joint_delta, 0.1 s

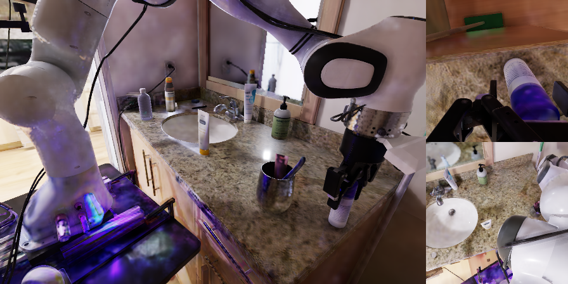R joints -29 32 -29 -101 19 127 -136, 373 -540 69, -1 0 -100, -94 35 1, 66. Camera -87 -572 387, 66 61 -44, 68 -73 1

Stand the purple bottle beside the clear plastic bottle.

R500497499497500499500496
